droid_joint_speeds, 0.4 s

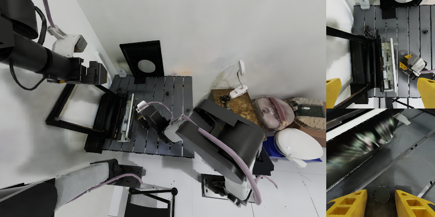R joints 54 120 50 35 5 2, 291 163 14, 53 63 -57, 76 -64 0, 34. L joints 13 78 99 -84 6 12, 276 282 317, 46 1 -89, 1 -100 -1, 94. Camera 43 -2 580, 46 10 -88, 10 -99 -7

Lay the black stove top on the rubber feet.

[0.00, -0.12, -0.03, -0.04, 0.01, 0.01, 0.25, 0.00, 0.00, 0.00, 0.00, 0.00, 0.00, 0.00]
